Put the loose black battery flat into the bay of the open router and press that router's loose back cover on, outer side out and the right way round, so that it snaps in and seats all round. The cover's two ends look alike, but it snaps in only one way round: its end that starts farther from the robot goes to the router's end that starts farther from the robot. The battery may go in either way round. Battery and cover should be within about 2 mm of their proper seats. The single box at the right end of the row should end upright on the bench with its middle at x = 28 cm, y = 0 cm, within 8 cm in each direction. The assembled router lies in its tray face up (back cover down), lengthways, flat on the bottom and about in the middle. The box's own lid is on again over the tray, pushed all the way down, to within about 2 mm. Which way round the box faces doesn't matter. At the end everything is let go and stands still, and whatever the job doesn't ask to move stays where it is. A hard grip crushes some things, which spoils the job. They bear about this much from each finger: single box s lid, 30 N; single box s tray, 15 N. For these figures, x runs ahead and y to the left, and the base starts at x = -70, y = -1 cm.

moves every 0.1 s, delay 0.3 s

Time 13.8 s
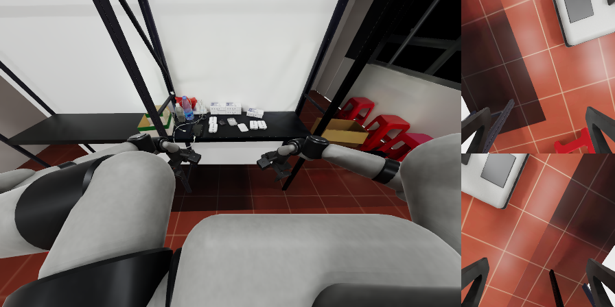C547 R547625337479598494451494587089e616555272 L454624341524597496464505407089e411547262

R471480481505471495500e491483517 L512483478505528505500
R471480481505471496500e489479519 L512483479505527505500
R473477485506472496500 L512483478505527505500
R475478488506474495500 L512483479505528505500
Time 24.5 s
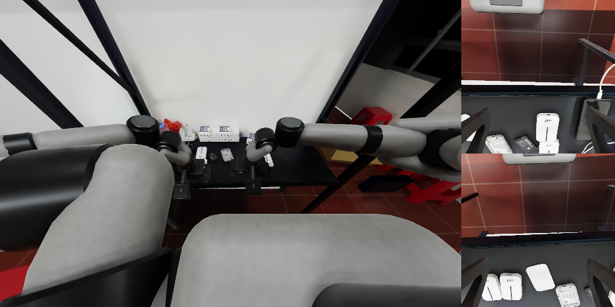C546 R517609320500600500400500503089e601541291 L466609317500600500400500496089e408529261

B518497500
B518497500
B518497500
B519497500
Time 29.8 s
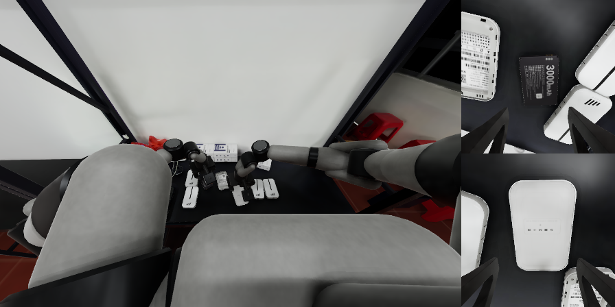C546 R511643330501600500404501471071e585559300 L468638342500600501414500449055e419567269

R499498500 L497498504
L498499503
L498499502
L499499502
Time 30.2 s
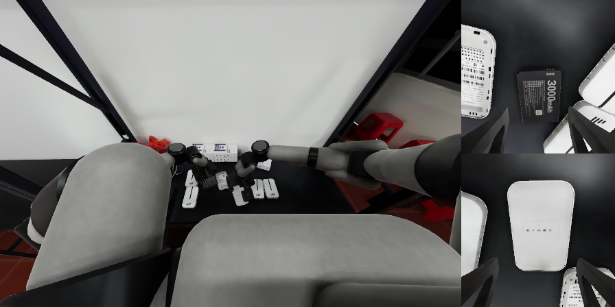C546 R511643329501600500404501471071e585559300 L469642341500600499414499449055e419568270

hold
hold
hold
R499506500 L497506502
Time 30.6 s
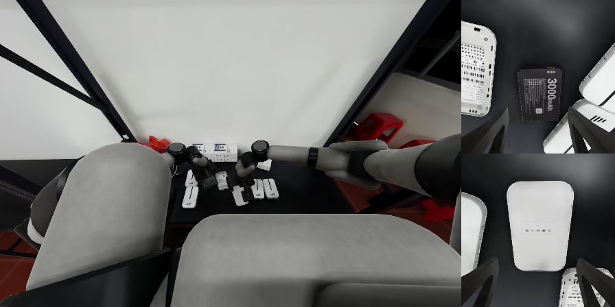C546 R510642329501600500404501471071e585559300 L469641341500600499414499448055e419568270

R498512499 L496512503
R498511499 L497511501
R500511498 L502509499
R500510499 L502510498
R500510499500500501500 L501511498
R500507499 L502508497e501498502
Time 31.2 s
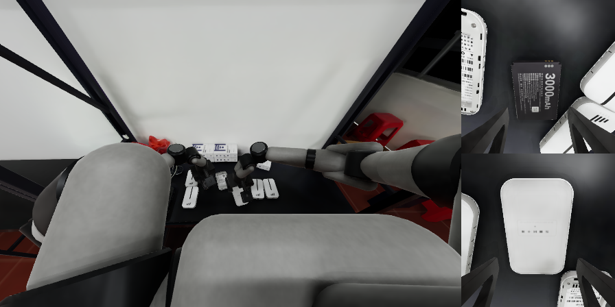C546 R509645330500600501405500470071e584561300 L466644343499600500415499447055e420569270

R501507498 L502507497499500499500e501497503
R502509499 L501507497
R501510499 L499508499
R501508498 L501509497
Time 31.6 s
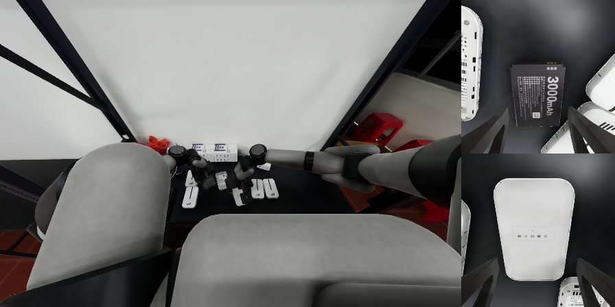C546 R509648330499600501405499470071e583562300 L467647343500600500415500447055e421570271

R500505499 L504506497
R501503499 L504504496
R501502499 L503503495
R501502499 L502503495
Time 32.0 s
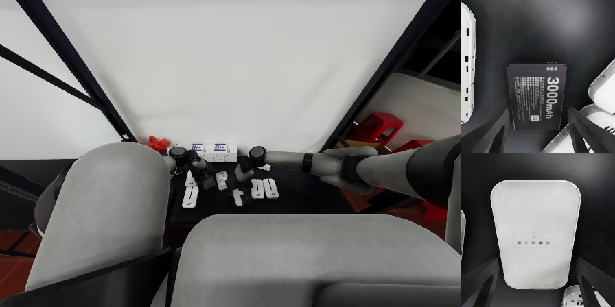C546 R509650330499600501405500470071e583564299 L466649344499600501416500446055e421570271

L502503495
R501502499 L502502496
L501501498
hold
hold
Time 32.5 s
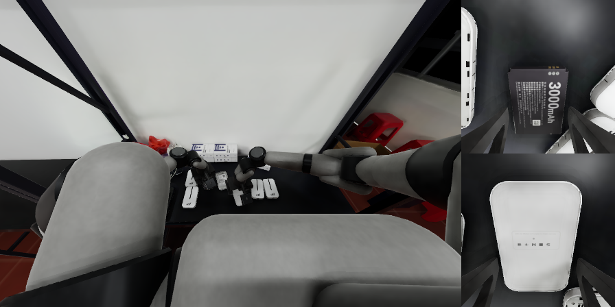C546 R509651330499600501405500470071e582564299 L466650344500600500416500447055e422571271

hold
L500501499
R500501500 L500503499
L500503500
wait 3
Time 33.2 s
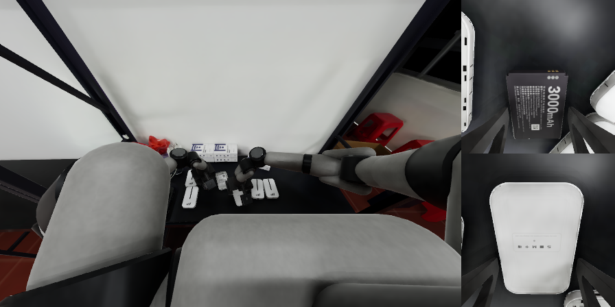C546 R510651330499600501405500470071e582564299 L466651343500600500416500446055e422571271

hold
R500500500500500500495 L500499500500501500495
R500499500500500500495 L500499500500500500495
R499499500500500500492 L500499500500500500492
R499499499500501500492 L500499501500500500492
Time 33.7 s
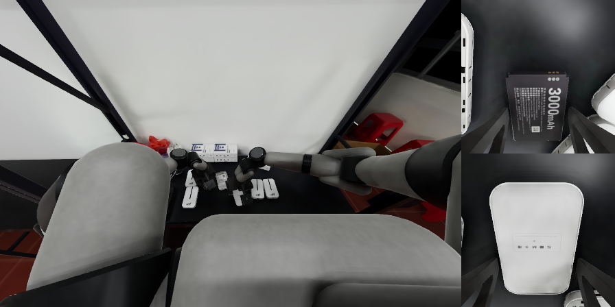C546 R510651330500600501405500470071e582564299 L466651343500600500415500447055e422571271

R498499499500501500492 L500499500500500501492
R499499499500500500492 L500499500500500501492
R499499499500500500495 L500499500500500500495
R499499499500500500495 L500499500500500500495
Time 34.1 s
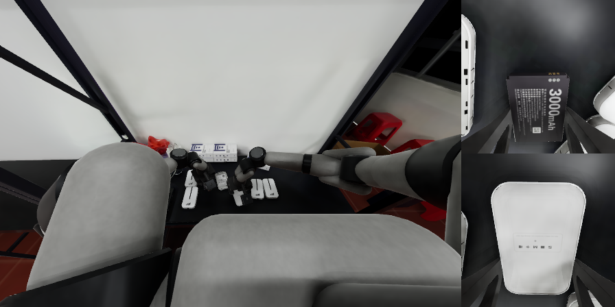C546 R510651330500600501405500470062e582564299 L466651343500600500415500447048e422571271

R502486500498502502506 L504486500499501500506
R505472501497504503500 L507474500498503501500
R514468507495509508500 L521470502496507500500
R523470516493513511500 L528473505494510501500
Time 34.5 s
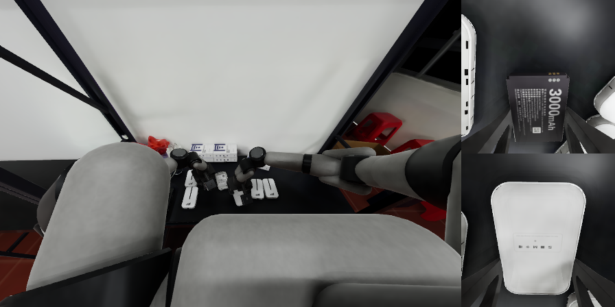C546 R510651329499600500405499470062e583563299 L467651343499600499415499447048e422571272

R530477515489517515500 L541481504491514500500
R533480512487517517500 L546486504490515500500e530490540
R534481514487518517500 L539491505492512500500e527485536
R534483512486518517500 L529491508495510500500
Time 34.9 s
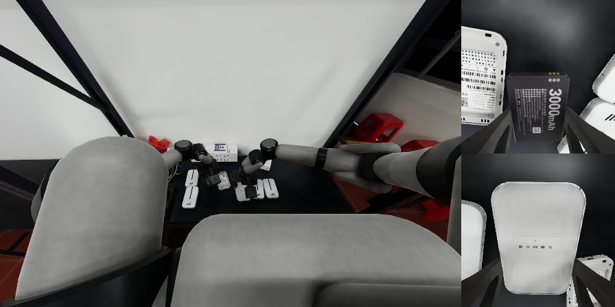C546 R513640331485598491403483484062e591558297 L474642343497600492410493457048e425569277

R531482510487518517500 L515499508498505500500
R530481511487518517500 L507508502e509491511
R527483510489515515500 L502507500e503485508
R523486510491514513500 L498500503
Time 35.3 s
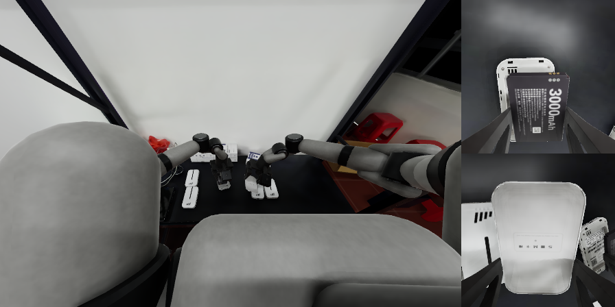C546 R525633335457588480410459513062e600555292 L488641344494598481405489472048e435567289

R516488507493510511500 L497493509
R513489506495508509500 L499495506
R508492505498504505500 L499498503e501487505
R504494503 L499498502e501487505
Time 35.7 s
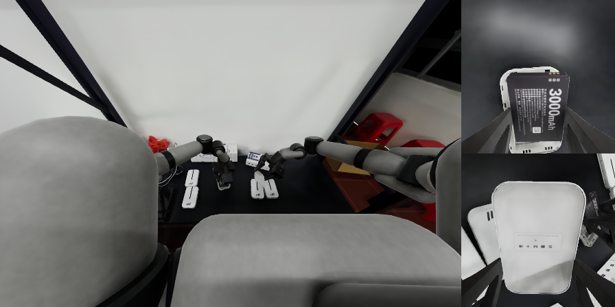C546 R534627339437574478424447538062e604554288 L489644342493598480404488475048e437564292

R501495502 L499496503
R500495502 L501498501
R500495502
R500495502
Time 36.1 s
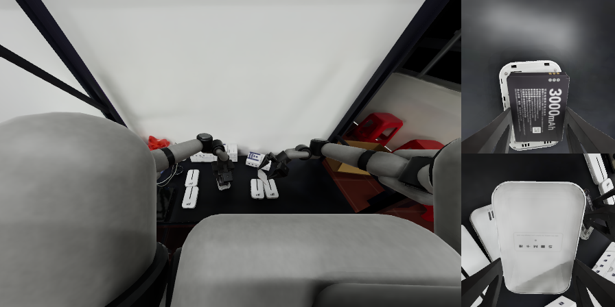C546 R537626340432570478429444544062e605554288 L489643344493598481404489474048e437562293

R500496502
R501497502
R500498501
hold
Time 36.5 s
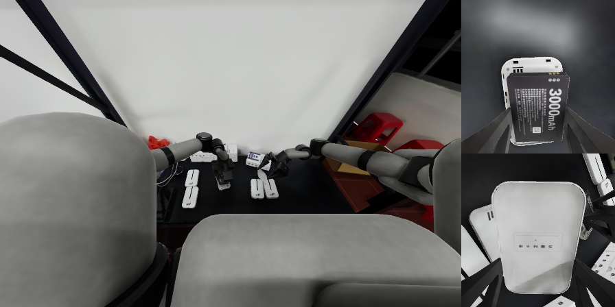C546 R537626340432570478429444544062e605554288 L489643344494598481404489474048e437561293

hold
hold
L498504500500499500490
L497509501
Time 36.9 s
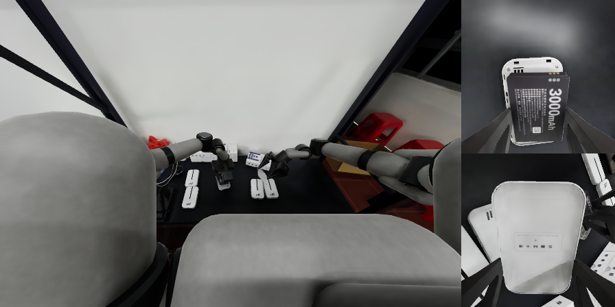C546 R537626340431569479430444543062e605554288 L489643344494598481404489474048e437561293

L496510501
L498510500500500501490e505496504
L501507501e505494505
L501502503
L501501505
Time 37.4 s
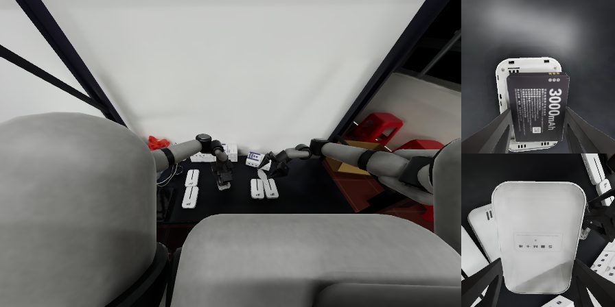C546 R537626340431569479430444543062e605554288 L488646344495598480405489472047e437561293

L501501505
L501501506
L501500506e507495506
L501500506e507494506
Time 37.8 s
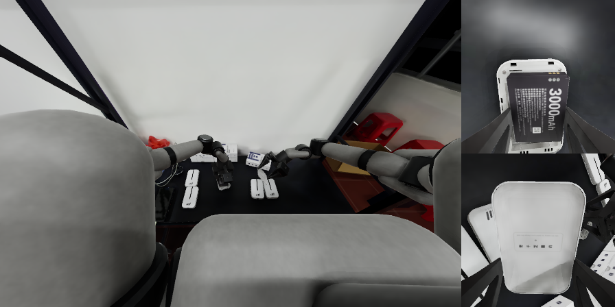C546 R537626340431569479430444543062e605554288 L489647345494598480405489471047e439560295

L502500505
L503500505
L504500505
L502500503
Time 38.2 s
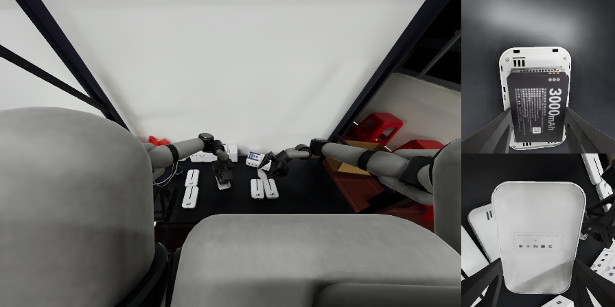C546 R537626340431569479430444543062e605554288 L489647348494598481405488471047e441559296

hold
hold
hold
L499500500500501501514
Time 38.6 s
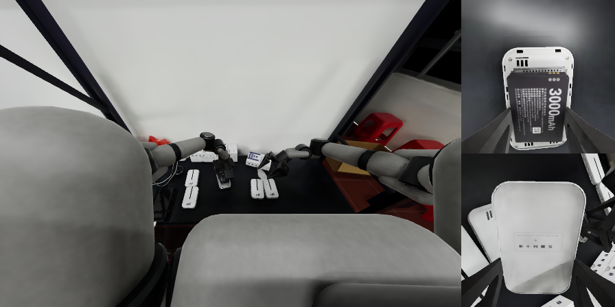C546 R537626340431569479430444543062e605554288 L490647349494598481405489471047e443560297

L500500500500500500508
L500500500500500500505
hold
hold
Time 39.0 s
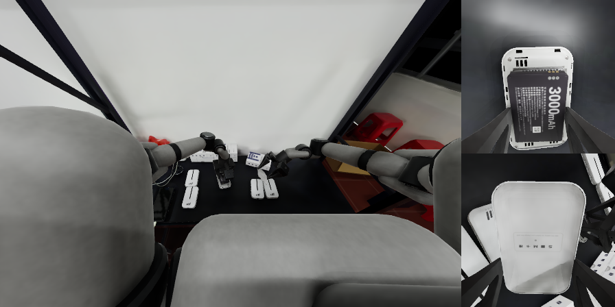C546 R537626340431569479430444543062e605554288 L490647349494598481405489472053e443560298

hold
L500485499
L500470499
L500474501
L497488504
